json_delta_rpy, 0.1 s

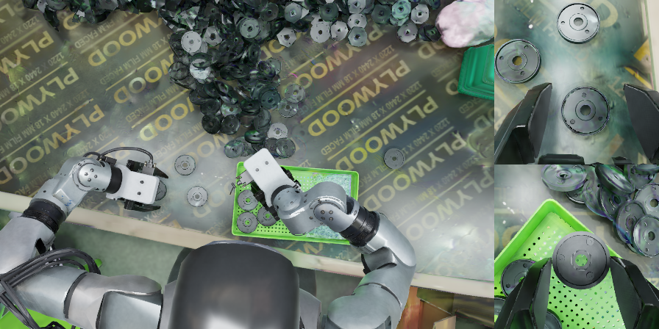R 212 -24 56, 37 31 -87, 66 -75 2, 42. L 160 183 30, -9 -64 -76, -99 14 1, 57. Camera 147 18 878, 10 0 -99, 11 -99 2

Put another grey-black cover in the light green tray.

{"right": {"position": {"x": -0.2, "y": 1.2, "z": 0.4}, "grip": 0.34}, "left": {"position": {"x": 0.0, "y": 1.2, "z": -0.4}, "rotation": {"roll": 0.3, "pitch": 0.2, "yaw": -0.3}, "grip": 0.70}}
